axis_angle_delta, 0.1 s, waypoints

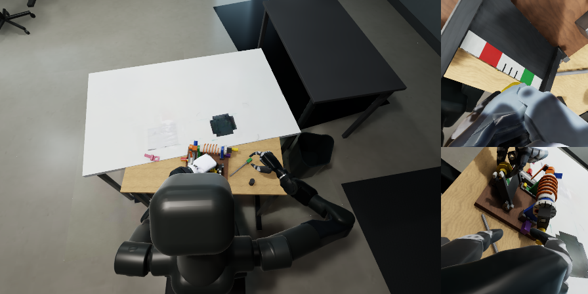R 420 -222 140, 13 87 -47, 83 16 53, 33, tips -22 104 165, -24 157 181, -27 98 112, -46 102 113, -63 103 107. L 390 -31 81, -24 -43 -87, 63 -75 20, 29, tips 47 109 158, 49 162 162, 42 111 103, 62 113 95, 77 117 89. Camera -27 -37 1125, 47 -3 -88, -4 -100 2

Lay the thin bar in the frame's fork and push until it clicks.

right position: 6.2 -0.5 -5.6; rotation: -0.85 0.32 0.43 32.9; gripper: 3.0; thumb: 0.0 0.2 -0.1; index: 0.0 0.0 0.0
left position: 0.0 -0.1 0.0; rotation: -0.76 0.53 0.39 0.6; gripper: 0.0; thumb: 0.0 -0.1 0.0; ring: 0.0 0.0 0.0
